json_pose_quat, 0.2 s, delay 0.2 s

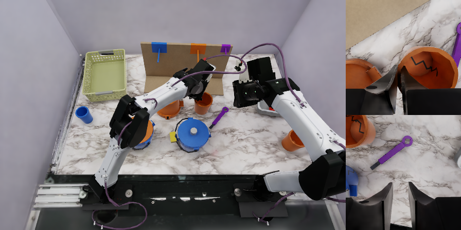R 321 -227 189, 54 13 -83, 23 -97 0, 24. L 414 -74 108, 53 -31 -79, -52 -86 -1, 7. Camera -109 44 852, 49 -1 -87, -1 -100 0
{"right": {"position": [0.321, -0.227, 0.189], "rotation": [0.035, -0.950, -0.113, -0.288], "gripper": 0.024}, "left": {"position": [0.414, -0.074, 0.108], "rotation": [0.084, 0.910, -0.256, 0.317], "gripper": 0.007}}

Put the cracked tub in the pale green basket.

{"left": {"position": [0.426, -0.029, 0.208], "rotation": [0.087, 0.907, -0.254, 0.326], "gripper": 0.000}}
